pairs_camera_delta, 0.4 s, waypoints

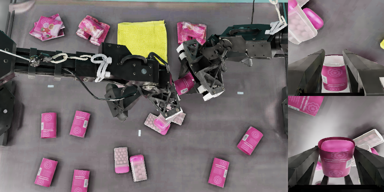R 113 -33 773, -32 41 85, 43 87 -26, 41. L 56 -6 765, 21 17 96, -42 -88 24, 20. Camera 806, 0 -28 -96

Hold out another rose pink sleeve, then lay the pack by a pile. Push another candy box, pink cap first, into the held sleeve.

R: position x=+22 y=-18 z=+6 rotation rx=+0.1 ry=-4.1 rz=-14.4 grip=-11 | L: position x=-55 y=+20 z=-5 rotation rx=+0.5 ry=-1.3 rz=-7.9 grip=+4
